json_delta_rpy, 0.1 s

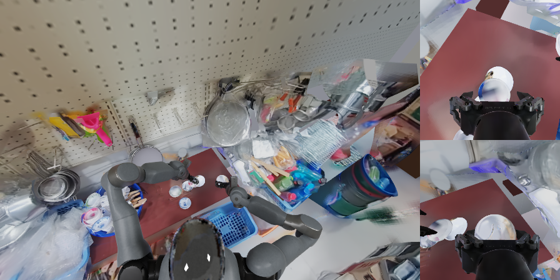R 551 -143 92, 70 20 -68, 13 -98 -15, 89. L 579 62 71, 30 -28 -91, -63 -77 3, 102. Camera -86 -19 1245, 66 -3 -75, -3 -100 2

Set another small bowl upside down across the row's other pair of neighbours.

{"right": {"position": {"x": -5.1, "y": 7.6, "z": 16.0}, "rotation": {"roll": 4.3, "pitch": -3.8, "yaw": 3.2}, "grip": 0.73}, "left": {"position": {"x": -3.3, "y": 3.7, "z": 20.6}, "rotation": {"roll": -6.9, "pitch": 2.3, "yaw": 1.3}}}
